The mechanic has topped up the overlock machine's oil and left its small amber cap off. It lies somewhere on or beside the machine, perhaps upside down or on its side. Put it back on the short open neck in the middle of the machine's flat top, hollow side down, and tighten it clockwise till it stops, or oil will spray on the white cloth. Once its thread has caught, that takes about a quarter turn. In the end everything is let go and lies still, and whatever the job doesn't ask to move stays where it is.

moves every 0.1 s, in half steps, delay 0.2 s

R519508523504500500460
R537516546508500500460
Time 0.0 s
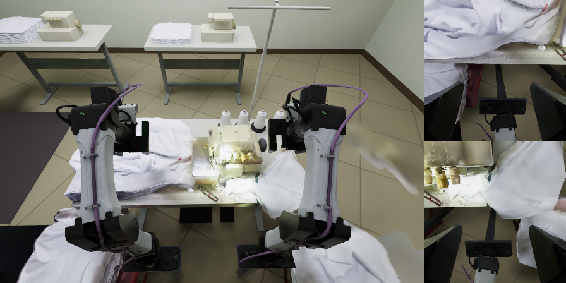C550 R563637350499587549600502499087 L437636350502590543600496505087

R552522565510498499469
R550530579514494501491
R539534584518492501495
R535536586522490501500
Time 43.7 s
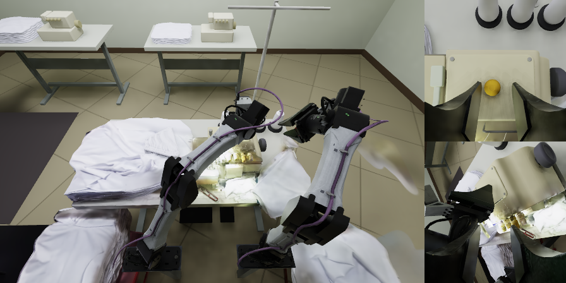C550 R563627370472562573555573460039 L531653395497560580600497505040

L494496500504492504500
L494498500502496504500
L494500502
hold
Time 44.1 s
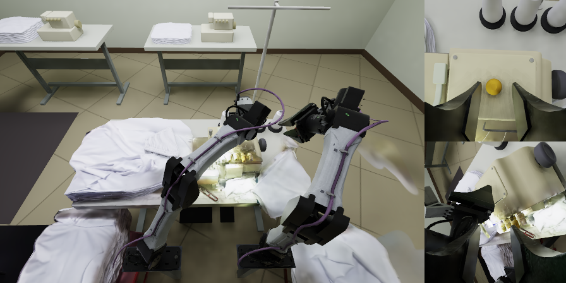C550 R563627370472562573555573460039 L530653395493559581600499509040

hold
hold
hold
L500504500
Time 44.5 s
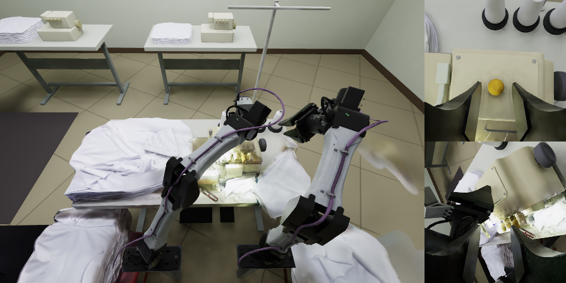C550 R563627370472562573555573460039 L530653395493558581600499510040

L500506500
L502506500
L502506500
L500506500
L500506502
L500506500
L502506500
L502504500
L504498502
L504496502
L504496500
L502496500
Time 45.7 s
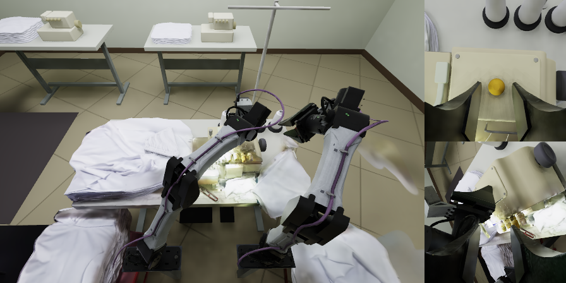C550 R563627370472562573555573460039 L530654395492559581600500510040

hold
hold
hold
hold
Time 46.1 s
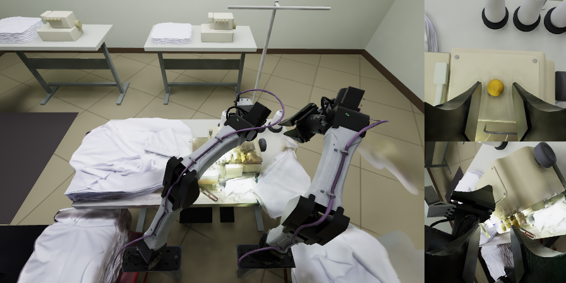C550 R563627370472562573555573460039 L530654395492558581600500510040

L500498500500500500461
L500498498500500500461
L500498498500500498479
L502498500500500498480
L502498500500500498480
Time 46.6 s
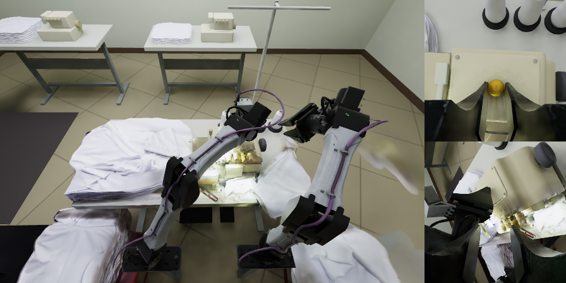C550 R563627370472562573555573460039 L530654395492558581600500510021

L502498500500516498490
L502498500500532498490
L506496498500548500490
L508496498498556502490
L508498498498560504490
L508498496498564504490
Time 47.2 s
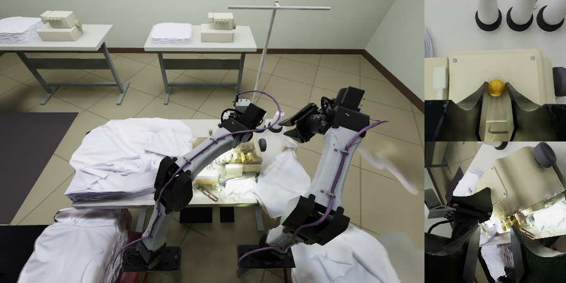C550 R563627370472562573555573460039 L530653395505557582600498495021

L500500500500500500490
L500500500500500500490
hold
L496500502
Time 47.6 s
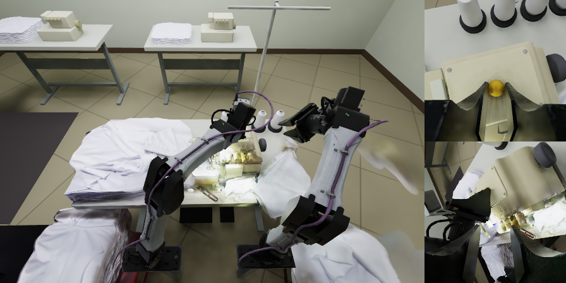C550 R563627370472562573555573460039 L531653394518558580598497480021

L496500502
L498500502498510502490
L498502502498526504490
L502500498498540504490
L502500498498550504490
L502500498500556504490
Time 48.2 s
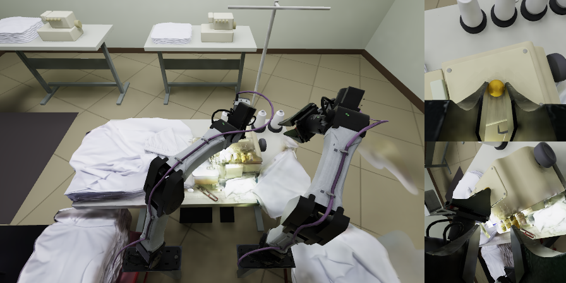C550 R563627370472562573555573460039 L531654394522558579597497475021

L502500496500560504490
L502502496500546504490
L500502496500532504490
L498502496502518504490
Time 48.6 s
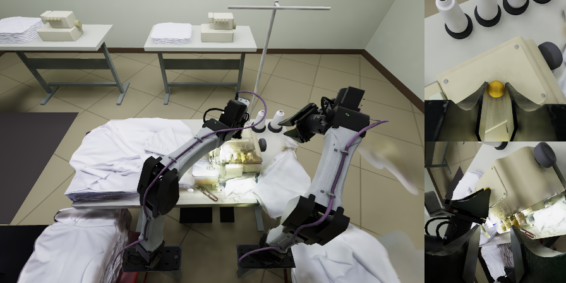C550 R563627370472562573555573460039 L532654394539558571589496454021

L498500496502512504490
L496500498500510504490
L496500498500510504490
L496500498500508502490
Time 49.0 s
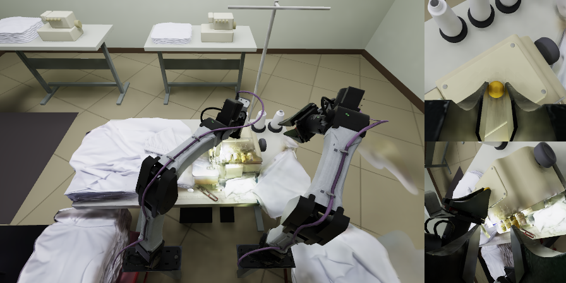C550 R563627370472562573555573460039 L532654393543558569586497449021

L496502498
L496502498
L496500498
L496500498
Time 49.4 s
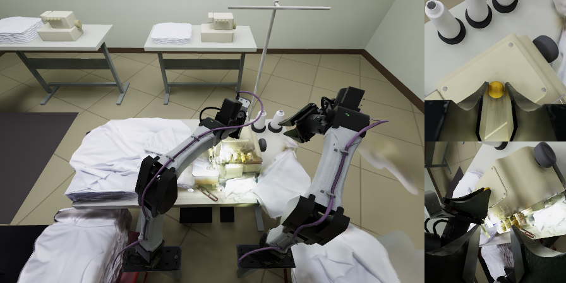C550 R563627370472562573555573460039 L532654393545558568585497447021

L496502498
L496502498
L496502498
L496502498
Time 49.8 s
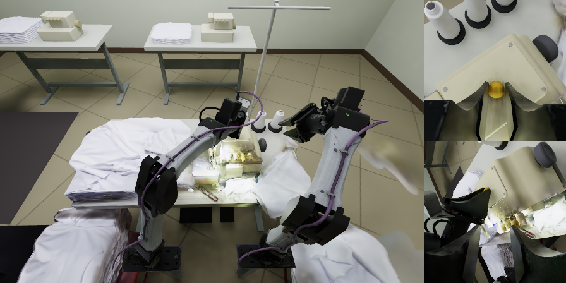C550 R563627370472562573555573460039 L532654393545558568584498446021

L496502498
L496500498
L496502498
L496502498
L496500498
L496502498
L496502498
L496500498
L496502498
L496502498
L496502498498498502530
L498502498498498502530
L498500498498498500526
L508500500
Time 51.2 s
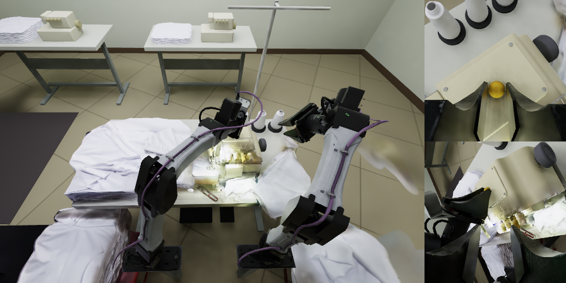C550 R563627370472562573555573460039 L531654393544559568585498447048

L512498503
L512498503
L512498503
L506486498504500496500
L500474492504500494500
L486452473510502493500
L473430452515502489500
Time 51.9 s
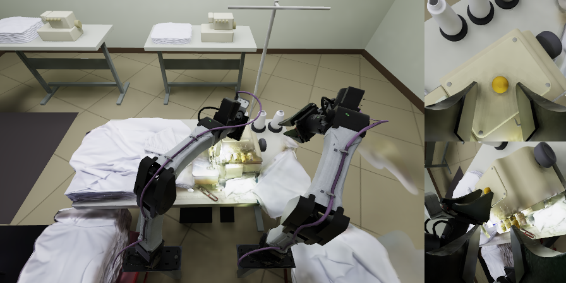C550 R563627370472562573555573460039 L530654392543560567585498447050

L460408434523502485500
L456390427531502480500
L466372438535502476500
L479362455540502474500
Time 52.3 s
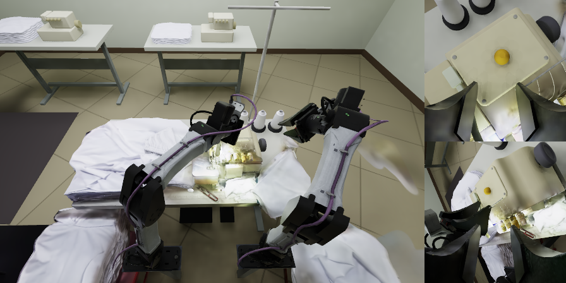C550 R563627370472562573555573460039 L522649381544558568585498447050

L499390486533502478500
L508432502523502485500
L513464513515502491500
L515476515512502493500
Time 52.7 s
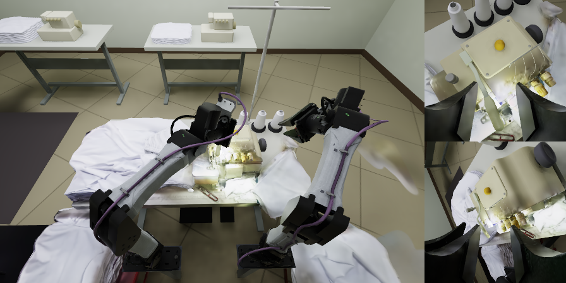C550 R563627370472562573555573460039 L517634373549546574584497446050

L515476515512502493500
L515476515512502493500
L513476513512502495500
L511480511508502494500
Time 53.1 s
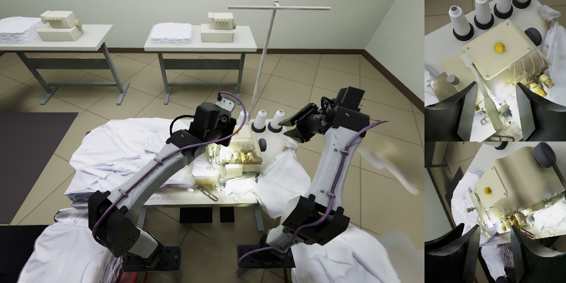C550 R563627370472562573555573460039 L518633374549544575584497446050

L510488507506500496500
L506494504
L504500502
L500504502
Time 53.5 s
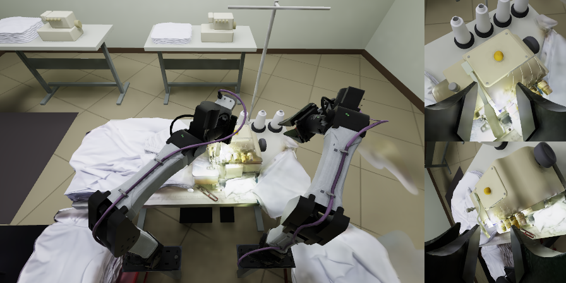C550 R563627370472562573555573460039 L519630375551539576584498445050

L498506502
L498508500
L498508500
L498506500
L498506500
L498506500
L498504500
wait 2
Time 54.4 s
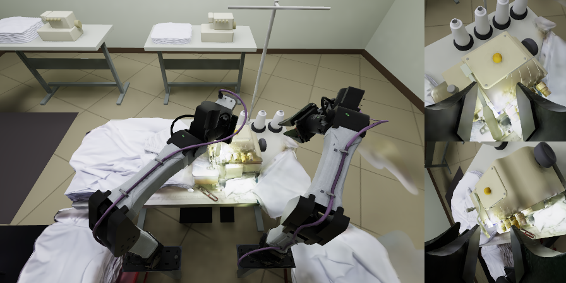C550 R563627370472562573555573460039 L519631375551540576584498445050

hold
hold
hold
hold
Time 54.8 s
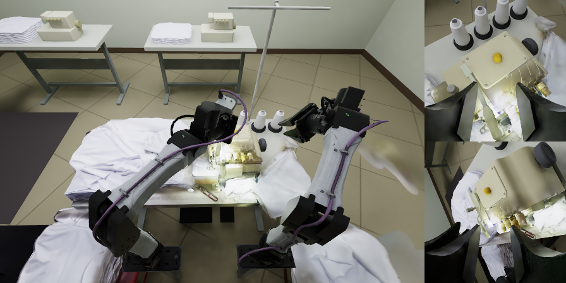C550 R563627370472562573555573460039 L519631375551540576584498445050

hold
hold
hold
hold
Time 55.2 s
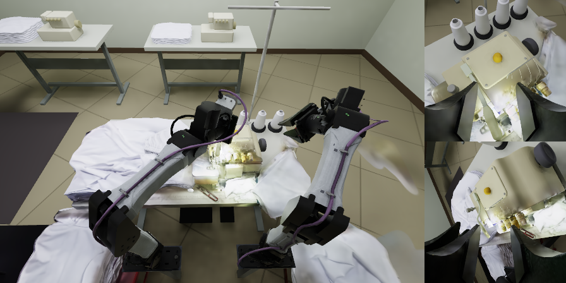C550 R563627370472562573555573460039 L519631375551540576584498445050

hold
hold
hold
hold
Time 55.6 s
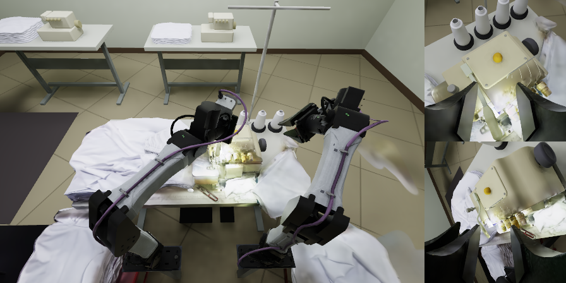C550 R563627370472562573555573460039 L519631375551540576584498445050

done
